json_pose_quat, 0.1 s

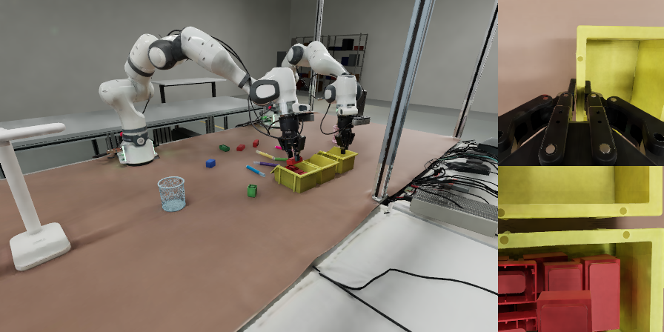R 683 -141 120, 26 -1 -97, 96 -6 26, 31. L 713 208 72, 14 -8 -99, -6 -100 7, 10. Camera 1295 -925 505, -69 61 -40, 66 75 0
{"right": {"position": [0.683, -0.141, 0.120], "rotation": [0.093, 0.722, 0.679, 0.092], "gripper": 0.031}, "left": {"position": [0.713, 0.208, 0.072], "rotation": [0.036, 0.996, -0.029, 0.074], "gripper": 0.010}}

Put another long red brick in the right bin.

{"right": {"position": [0.720, -0.132, 0.125], "rotation": [0.102, 0.724, 0.676, 0.094], "gripper": 0.000}, "left": {"gripper": 0.000}}
